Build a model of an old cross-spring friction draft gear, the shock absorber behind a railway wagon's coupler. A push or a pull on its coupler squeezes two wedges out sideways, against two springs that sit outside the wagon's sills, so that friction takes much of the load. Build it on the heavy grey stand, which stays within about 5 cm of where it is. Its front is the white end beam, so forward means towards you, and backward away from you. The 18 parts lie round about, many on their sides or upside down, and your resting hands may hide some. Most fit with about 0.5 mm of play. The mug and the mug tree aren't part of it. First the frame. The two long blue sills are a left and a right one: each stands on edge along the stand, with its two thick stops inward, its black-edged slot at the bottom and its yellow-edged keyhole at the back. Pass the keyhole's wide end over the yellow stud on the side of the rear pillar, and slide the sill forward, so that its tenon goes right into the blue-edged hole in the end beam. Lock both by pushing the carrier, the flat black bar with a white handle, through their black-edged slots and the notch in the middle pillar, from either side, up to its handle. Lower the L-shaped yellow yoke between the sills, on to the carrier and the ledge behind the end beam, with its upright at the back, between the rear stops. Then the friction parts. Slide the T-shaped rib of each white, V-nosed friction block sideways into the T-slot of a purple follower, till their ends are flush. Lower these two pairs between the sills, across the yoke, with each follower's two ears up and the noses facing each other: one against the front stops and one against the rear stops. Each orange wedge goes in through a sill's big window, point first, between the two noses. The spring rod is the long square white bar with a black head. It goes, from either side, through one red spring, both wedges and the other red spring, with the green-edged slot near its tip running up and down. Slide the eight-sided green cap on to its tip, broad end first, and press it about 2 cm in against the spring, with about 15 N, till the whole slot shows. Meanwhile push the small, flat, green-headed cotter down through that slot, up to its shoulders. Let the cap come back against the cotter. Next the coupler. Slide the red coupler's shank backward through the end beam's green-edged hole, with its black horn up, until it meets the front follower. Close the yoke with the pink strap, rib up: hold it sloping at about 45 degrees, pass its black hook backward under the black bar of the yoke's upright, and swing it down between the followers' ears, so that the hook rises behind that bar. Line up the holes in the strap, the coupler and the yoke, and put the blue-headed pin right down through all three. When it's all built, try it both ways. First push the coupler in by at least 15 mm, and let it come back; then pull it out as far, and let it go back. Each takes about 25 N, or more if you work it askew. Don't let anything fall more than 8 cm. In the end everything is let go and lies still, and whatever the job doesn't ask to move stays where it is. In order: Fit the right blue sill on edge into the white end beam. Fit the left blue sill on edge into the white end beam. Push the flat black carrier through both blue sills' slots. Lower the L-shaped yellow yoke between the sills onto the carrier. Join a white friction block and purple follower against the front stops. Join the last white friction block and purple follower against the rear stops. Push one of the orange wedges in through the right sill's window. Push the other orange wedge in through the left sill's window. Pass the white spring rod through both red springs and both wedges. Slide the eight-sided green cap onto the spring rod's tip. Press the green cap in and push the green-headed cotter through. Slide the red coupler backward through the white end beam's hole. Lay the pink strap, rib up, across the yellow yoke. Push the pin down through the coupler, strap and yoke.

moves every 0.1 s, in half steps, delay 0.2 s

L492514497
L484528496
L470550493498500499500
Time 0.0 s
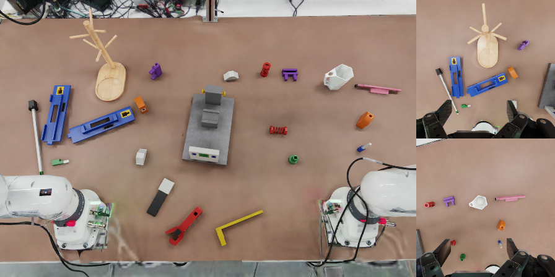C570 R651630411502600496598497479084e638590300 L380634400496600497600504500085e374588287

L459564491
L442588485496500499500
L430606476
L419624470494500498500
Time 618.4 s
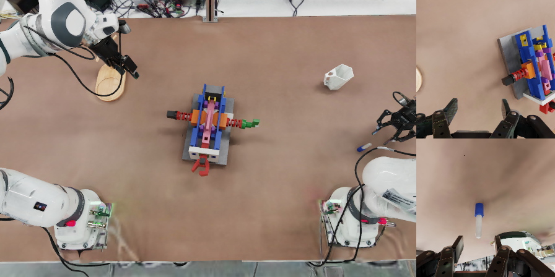C570 R668735337445570454564500423050e657596307 L427693384533594488582465455071e375588286

R470536493503512499500
R472532496503510499500
R473530499505510498500
R473530499505510498500
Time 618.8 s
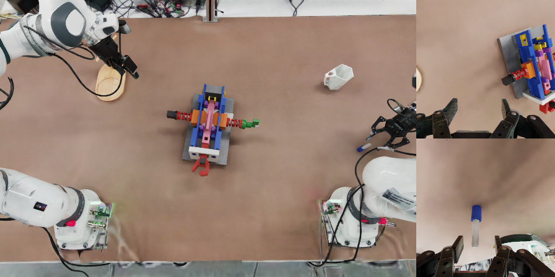C570 R665740334443569456561500421050e658596308 L427693384533594488582465455071e375588286

R473528499505508498500
R473526499503508499500
R474524501503506499500
R477522504504506500494
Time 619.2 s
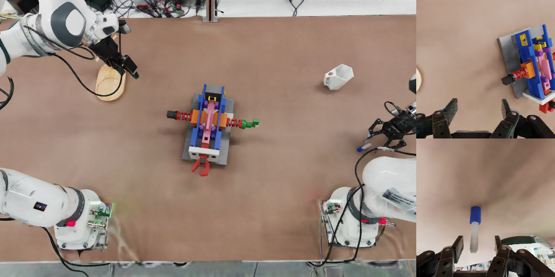C570 R663743332443570457560499420050e658596308 L427693384533594488582465455071e375588286

R481520506504508500494
R483518506504508500489
R485516505504508500494
R485516505504506500490
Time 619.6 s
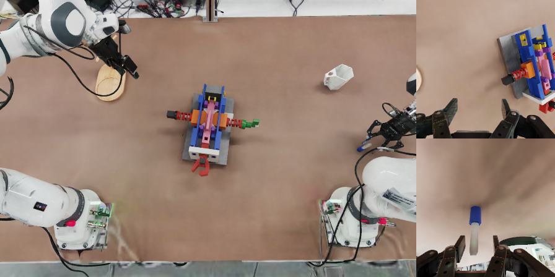C570 R662744332443570456560499420044e658596309 L427693384533594488582465455071e375588286

R486516508504506500494
R488512504503506499489
R492508504503504499494
R497502501502502501466
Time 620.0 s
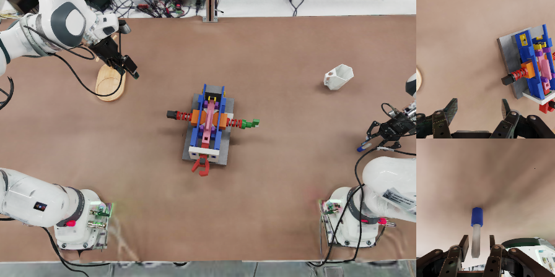C570 R661745332442570458558500419033e658597309 L427693384533594488582465455071e375588286

R499500502500500500472
R501498503500500500474
R501498503500500500487
R501498503500500500487
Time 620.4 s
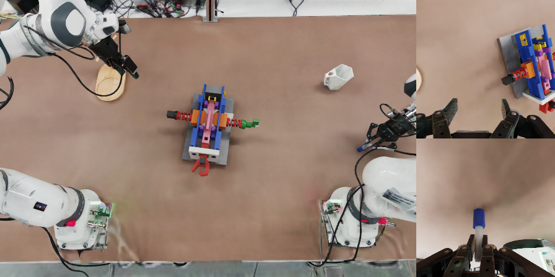C570 R660746332442571460557500418013e658597309 L427693384533594488582465455071e375587285

R502498501500500500487
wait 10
R502480501 L513494494505506498500
R502464501 L528486489510512497500
R498434499502498501490 L550476480517522495488
R493408495501496503490 L567466474524532494488
R471376481507486511490 L583456466537544492488
R448356468511476517490 L591452461547554489500
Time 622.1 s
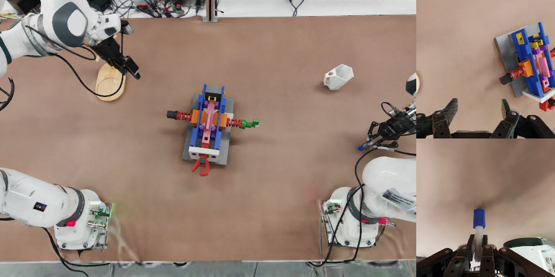C570 R660743333442570460558501418013e657595307 L430692383533594488579466449065e375587284

R420346451520464527490 L591454455553562490500
R399348439524456532490 L590456448557568491500
R379356430532452540490 L583458447558570494500
R369364428535448545490 L578460450561572497500
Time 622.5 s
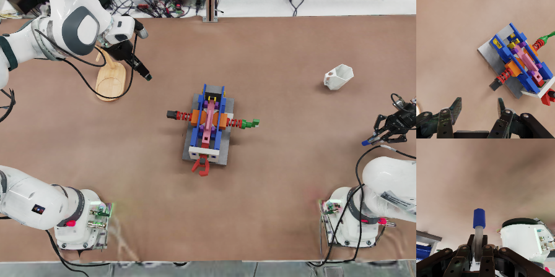C570 R654723331438566456566512426013e648590296 L444684380535594498560476424059e374587278

R358378435538446552490 L573462452561572501500
R352390444541446556490 L570462455562572506500
R348408457543448558490 L566464458562570510500
R347422465544448561490 L566462460565570513500
